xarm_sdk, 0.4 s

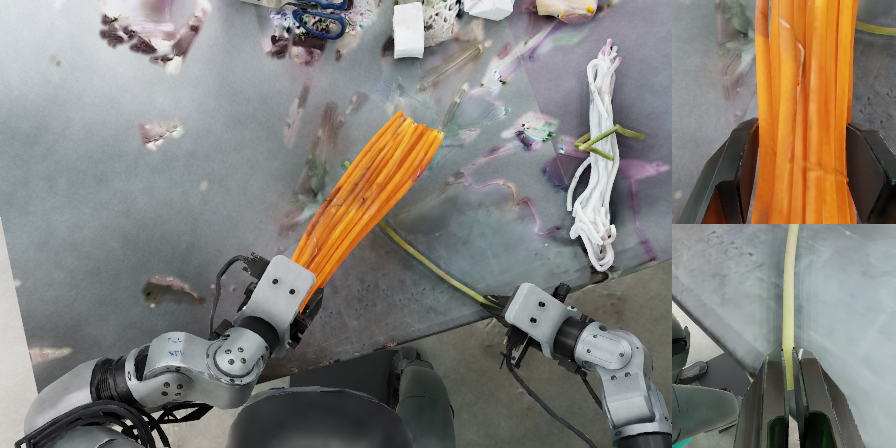R 193 -189 10, 35 68 -65, 88 -47 -2, 3. L 206 50 68, 60 -36 -71, -50 -87 2, 43. Camera 148 3 853, 16 1 -99, 4 -100 0
right.set_servo_cartesian([192.6, -188.8, 10.2, -178.5, -49.5, 60.5])
right.set_gripper_position(31)
left.set_servo_cartesian([206.4, 49.6, 68.5, 178.6, -44.4, -28.7])
left.set_gripper_position(445)

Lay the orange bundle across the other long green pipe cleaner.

right.set_servo_cartesian([192.5, -189.2, 10.0, -178.6, -49.5, 60.6])
right.set_gripper_position(0)
left.set_servo_cartesian([195.9, 11.8, 56.8, 179.4, -43.1, -33.4])
left.set_gripper_position(0)
